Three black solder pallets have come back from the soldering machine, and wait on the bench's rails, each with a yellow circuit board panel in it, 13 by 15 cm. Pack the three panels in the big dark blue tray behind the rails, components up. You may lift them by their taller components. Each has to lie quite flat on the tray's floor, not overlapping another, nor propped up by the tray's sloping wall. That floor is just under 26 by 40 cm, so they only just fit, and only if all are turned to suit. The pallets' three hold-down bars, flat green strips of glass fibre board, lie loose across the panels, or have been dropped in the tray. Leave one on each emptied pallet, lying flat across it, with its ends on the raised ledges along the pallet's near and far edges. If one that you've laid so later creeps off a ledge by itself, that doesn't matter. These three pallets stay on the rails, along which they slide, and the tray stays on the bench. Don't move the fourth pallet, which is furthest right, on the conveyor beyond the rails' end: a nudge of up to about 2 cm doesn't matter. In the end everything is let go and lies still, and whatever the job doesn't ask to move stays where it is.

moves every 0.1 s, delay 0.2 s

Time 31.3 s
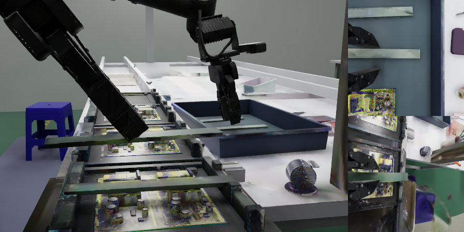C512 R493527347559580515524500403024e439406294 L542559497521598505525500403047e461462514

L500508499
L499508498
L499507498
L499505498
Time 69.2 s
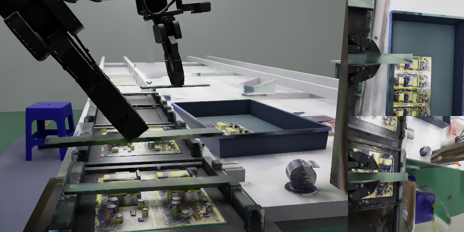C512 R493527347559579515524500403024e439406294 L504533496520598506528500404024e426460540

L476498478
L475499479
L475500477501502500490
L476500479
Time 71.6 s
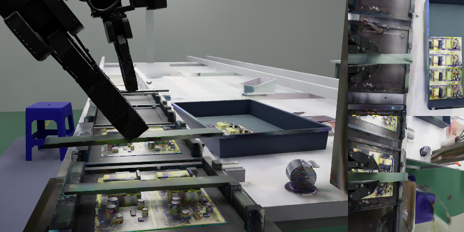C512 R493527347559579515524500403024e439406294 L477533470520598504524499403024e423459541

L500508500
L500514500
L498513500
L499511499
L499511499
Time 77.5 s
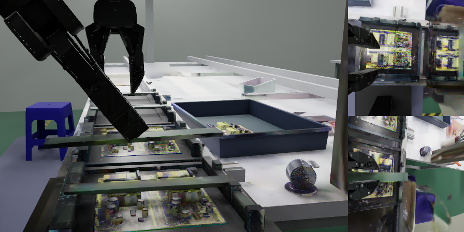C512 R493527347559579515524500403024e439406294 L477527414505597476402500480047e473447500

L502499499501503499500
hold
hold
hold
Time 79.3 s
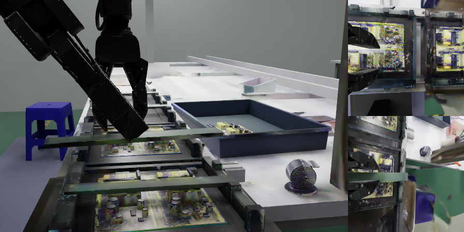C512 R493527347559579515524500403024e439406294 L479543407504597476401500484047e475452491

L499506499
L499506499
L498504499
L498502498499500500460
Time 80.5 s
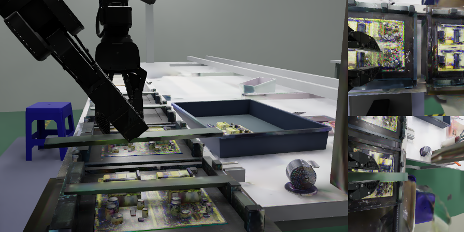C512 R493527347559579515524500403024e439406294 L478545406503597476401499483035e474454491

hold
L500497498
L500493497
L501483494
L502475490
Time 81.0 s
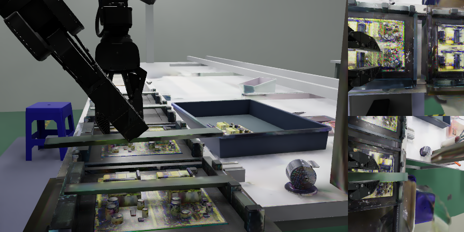C512 R493527347559579515524500403024e439406294 L478545406503597476401499483035e474453491

L508472499499497498490
L510473510499494499490
L513483522499491499490
L515491528500488499490
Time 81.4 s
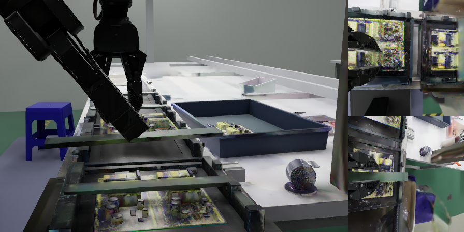C512 R493527347559579515524500403024e439406294 L479537406504597477402499480035e475450491

L513496531500487500490
L514496530499487500490
L514496531499487500490
L514496531500487499490
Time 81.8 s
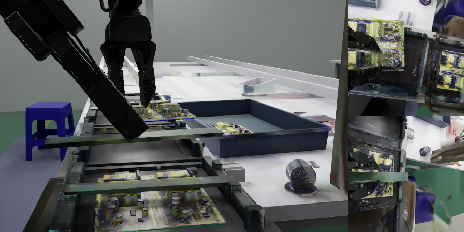C512 R493527347559579515524500403024e439406294 L484534417508597478407499464035e472447502

L514497531500487499490
L513497530500487500490
R499501512 L514498531500487500490e483504523
R497502525 L515498531499487500490e482505522
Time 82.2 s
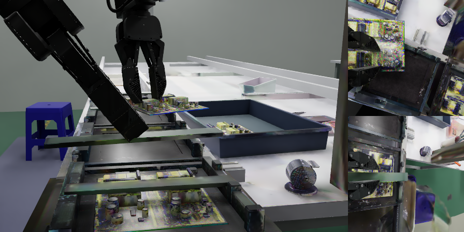C512 R493527347559579515524500403024e439407294 L490533431512597480416500446035e466447513

R496501537 L513499530499487500490
R496501538 L514499530499487499490
R496501539 L514499530499487500490
R496502539 L514499531499487500490
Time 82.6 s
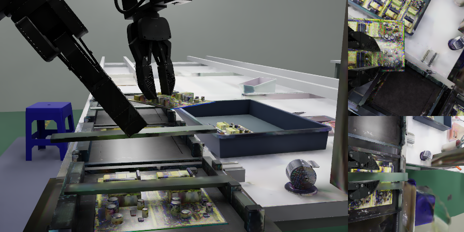C512 R492527356559580513523499403024e440416291 L495533444516597483427500432035e459447522

R497501539 L515499530500487499490
R497501539 L514499531500486499490
R498500539 L514499530499486500490
R498501539 L514500531499487500490
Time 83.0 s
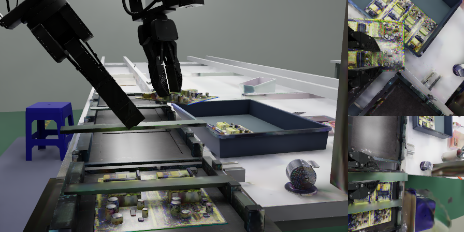C512 R490529371559580513523499403024e442437289 L501534457519597486441500419035e452447529

R499501537 L515500531500487500490e486505510
R498501538 L514499531500487500490e486506509
R498501537 L514499530499487500490
R497502538 L514499531499486499490
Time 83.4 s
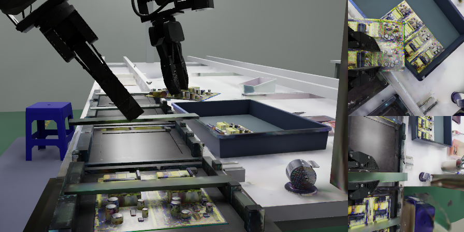C512 R489530385559580514523499403024e444461295 L506534470521597490458500409035e447447533

R496502537e499550534 L515499531499486499490
R496502537e495546536 L514500531500487500490
R497502532 L515499531500487499490
R497502527 L515499531499486499490
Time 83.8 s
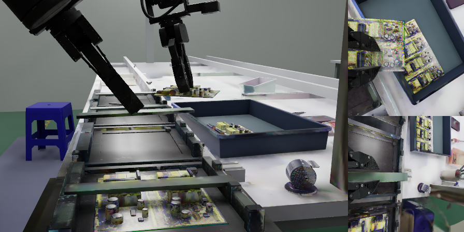C512 R488530400559579514524500403024e443483308 L512535483523597494476500403035e442448536

R498502514 L515499532499486499490
R497503503499503503490 L515499532500487499490
R499503496499503503490e447520543 L515498532500487499490
R500501497e475508522 L515498530500487499490e498505500
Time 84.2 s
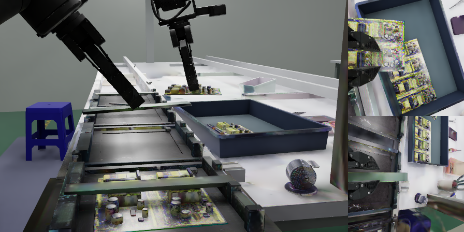C512 R487531409560578517527500404024e426501324 L517536496524597498495500400035e440448537

R500500498 L510498519500492500490e499506500
L507499513499494500490
Re495500503 L509499513499493499490
L510498515499493499490
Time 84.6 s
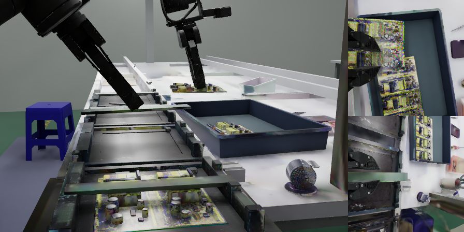C512 R487531409559579515525500403024e414505335 L521536507523597503510501400035e439449537

L507498512499494499490
L507497509500496499490
L506497507500497499490
L505497506499497499490
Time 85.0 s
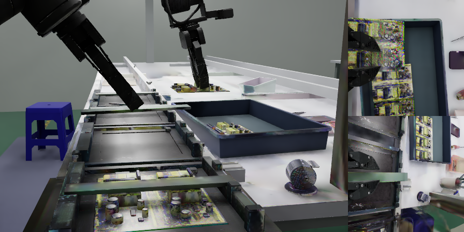C512 R487531409559580515525500403024e413505336 L524537512523597504518500402035e440449537

L505497504499497499490
Re493501505 L506497504
Re493501506 L505497504500498499490
L505497503
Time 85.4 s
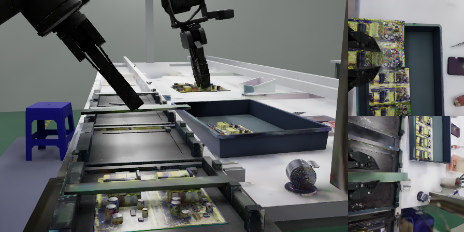C512 R487531408559580515525500403024e413506336 L525537515523597505522500403035e440449537

L505497502499498499490
L504496500
L504496499
L504496499
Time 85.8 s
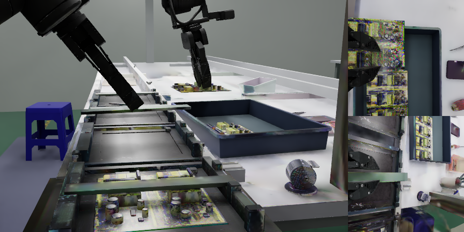C512 R487531409559580515524500403024e411506337 L525537517523597506525500403035e440449537

L503496498
L503496498
L503496498
L503497499
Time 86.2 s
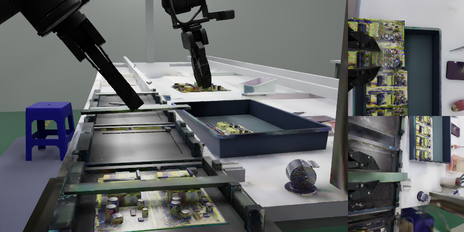C512 R487531408559580515525500403024e411506338 L525537517523597506525500403035e440449537

L502498499
hold
hold
hold
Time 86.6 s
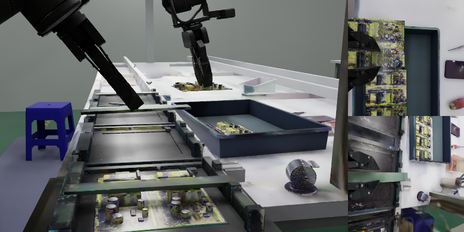C512 R487531408559580515525500403024e411506337 L526536517524597506525499403035e441449537

R500509500 L506512500
R500517500 L511524500
R498522499 L508534501
R498522499 L506537502
R498517499e489497499 L502535502
R497511499e489499502 L498530501
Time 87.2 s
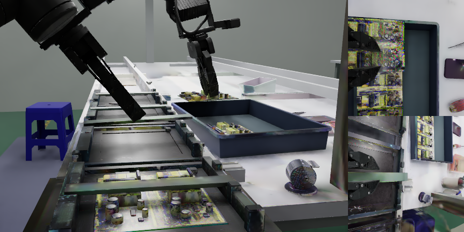C512 R488537409559579515524500403024e409505335 L531545517525597505525499403035e444452533

R498507500 L497525501
R499505499 L497515500
R499502500500500500526 L497512500
R499502500500500500526 L498513501
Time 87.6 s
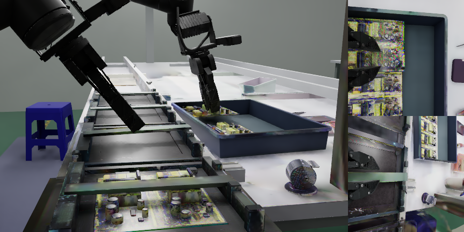C512 R487541409559579515525500403024e407504335 L531555517524597505525499403035e447457530

R499501500500500500522 L497514501e501511495
R499501499500500500509 L497510501e500509496
Re496500504 L497508499
Re495501505 L498507500
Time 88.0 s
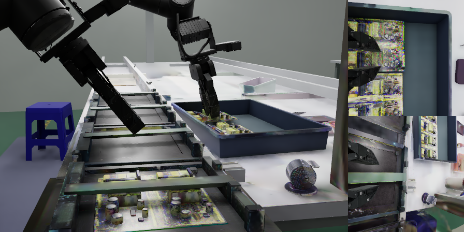C512 R487541409559579515524500403047e406504335 L531559517524597505525499403035e447459529

L499507500
L498506501
L498504501501500501514
L498503501501500501506
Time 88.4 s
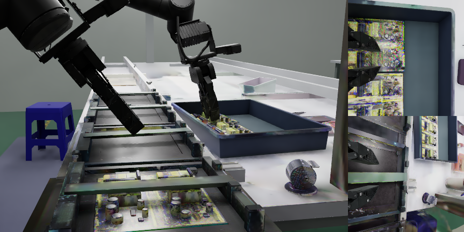C512 R487541409559579515525500403049e405504336 L532561517524597505525499403035e448460528

L498502500
L497502501
L498502501
L498502501
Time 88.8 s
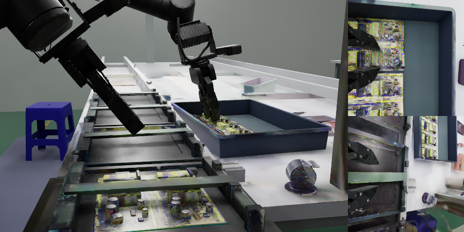C512 R487541408559579515524500403049e405504336 L532562517524597506525499403041e448460528

L498502502
L498501503
L498500504
L498500505
L499500504
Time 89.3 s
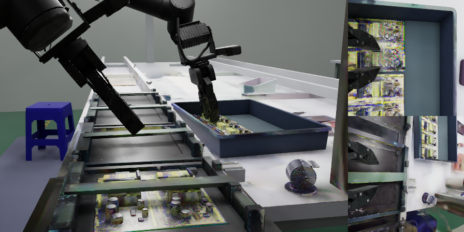C512 R487541408559579515524500403049e405504336 L531562517524597506525500403041e448460528

L499500503
L499500503
L499500503
L500500502
hold
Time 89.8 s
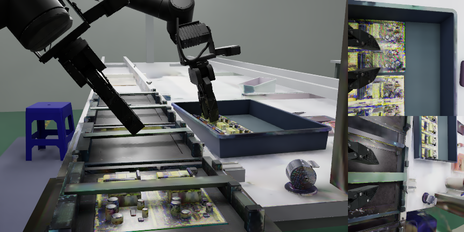C512 R487541409559579515524500403049e405504336 L531562518524597506525500403041e448460528

hold
R500488498 L500491500500500500506
R500475496 L500482499500500500506
R501473490500501499524 L499471497500500499518
R501479484500501499524 L497465494499500499515
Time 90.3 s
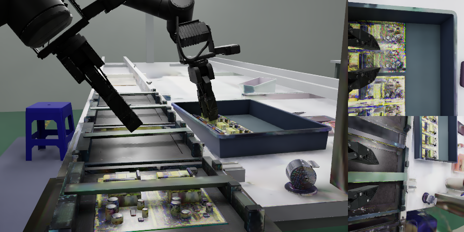C512 R486538408558580515525500403049e405504337 L530560518523597506525500403043e447459529

R500485483500500500517 L497468494499500499511
R500487482500500500528 L496469493500501499523
R499487480499501500523 L493467491499501500521
R498487479499501499516e504492478 L493466492499500500515
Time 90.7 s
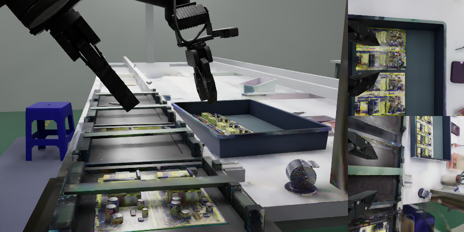C512 R486530403558580516525501403074e405504336 L528548517523597506525500403062e443455533

R499489483499500499521e505491477 L494467493500500499524e489496507
R499492487499500500516 L494472493500501499520e490498506
R500493490500500500512 L495478492499501499515
R500494491500500500505 L495483495499500500506
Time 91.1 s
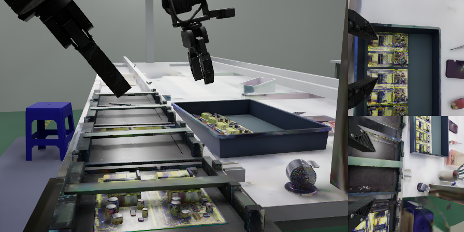C512 R485525396559579515525501403100e406501330 L525535515523597507525501403088e439452537

R500496493 L497485496
R500498496 L499487497500500499509
Re507495489 L499489496500501499509
Re506496490 L499491497499500499507
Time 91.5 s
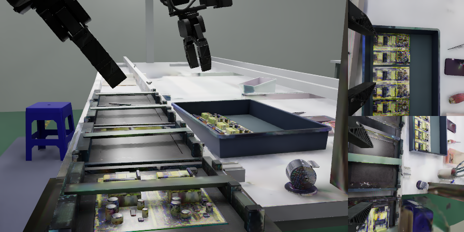C512 R485523393559579516524501403109e407500326 L523528513523597506525500403100e437450538

L499493498
L499494498
L500493497
L500493498
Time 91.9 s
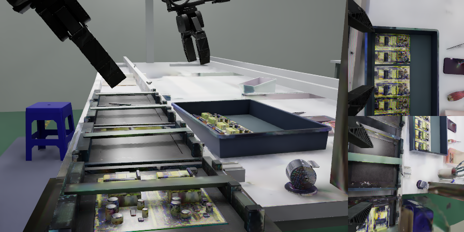C512 R485523393559580515524501403109e408498323 L522526513524597506525500403108e436449539

Re505496492 L500493498
Re506496491 L500496498
L501497498
L501498499
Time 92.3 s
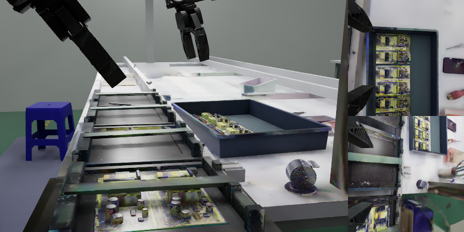C512 R485523393559579515524501403109e409498322 L521524512524597506525500403108e435449539

hold
hold
hold
hold
hold
